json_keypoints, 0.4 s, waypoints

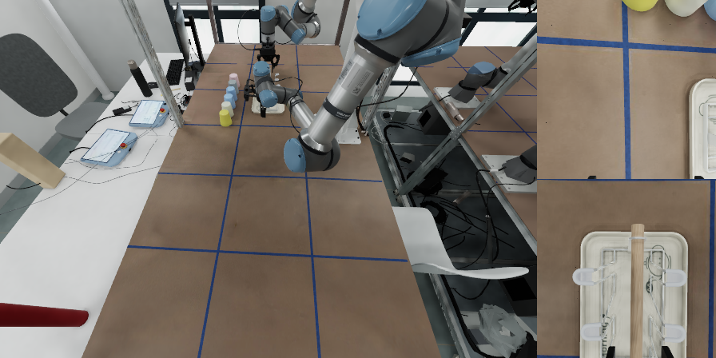R 428 -284 218, 0 0 -100, 100 -1 0, 45. L 444 16 138, 0 -31 -95, -2 -95 31, 87. Camera 377 1052 914, 3 -58 -82, -100 -4 -1
{"right": {"points": [428.6, -283.4, 337.6, 395.5, -283.6, 217.8, 460.7, -284.2, 217.5]}, "left": {"points": [444.2, 53.5, 252.1, 442.8, -34.9, 154.9, 444.5, 66.6, 121.3]}}

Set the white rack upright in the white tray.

{"right": {"points": [428.7, -283.2, 367.2, 374.6, -283.2, 247.4, 482.0, -284.1, 247.1]}, "left": {"points": [444.3, 53.4, 252.0, 442.8, -35.1, 154.9, 444.5, 66.9, 121.3]}}
